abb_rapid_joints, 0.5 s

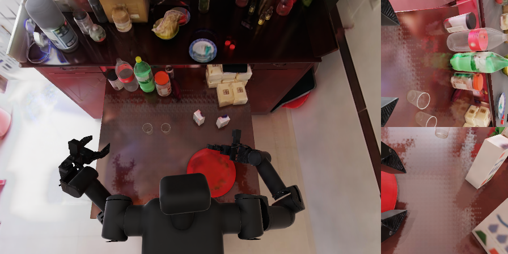R joints -2 -49 21 -101 -91 46 -8, 376 -169 29, 34 60 -73, 6 -78 -62, 58. L joints 4 8 46 -129 -30 47 -92, 376 433 233, 74 -34 -58, -40 -91 3, 103. Camera 66 -18 1357, 31 -2 -95, -2 -100 1
T_ROB_R: MoveAbsJ [-1.6,-49.1,20.9,-100.8,-91.2,45.7,-7.6], vmax, fine, tool0;
T_ROB_R: g_MoveTo 58.3;
T_ROB_L: MoveAbsJ [3.6,7.9,46.2,-128.7,-30.2,47.3,-91.8], vmax, fine, tool0;
T_ROB_L: g_MoveTo 103.0;

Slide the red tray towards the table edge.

T_ROB_R: MoveAbsJ [12.6,-53.0,17.7,-111.6,-90.9,38.5,-9.2], vmax, fine, tool0;
T_ROB_R: g_MoveTo 58.5;
